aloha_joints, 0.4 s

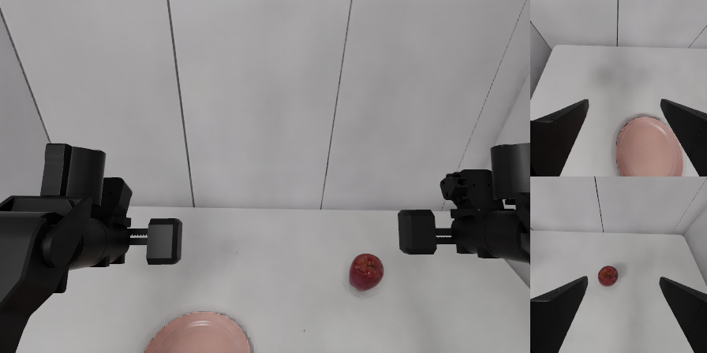R joints 1 82 111 -68 0 -1, 353 -249 277, 78 0 -63, 1 -100 2, 86. L joints 1 80 106 -70 2 -1, 339 246 255, 73 -3 -69, -1 -100 4, 86. Camera -27 49 617, 84 -2 -54, -1 -100 3
[0.009, 1.389, 1.858, -1.223, 0.033, -0.018, 1.00, 0.009, 1.427, 1.934, -1.190, 0.008, -0.014, 1.00]

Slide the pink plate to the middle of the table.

[0.137, 1.208, 1.518, -1.244, 0.168, -0.136, 1.00, 0.009, 1.427, 1.934, -1.190, 0.008, -0.014, 1.00]
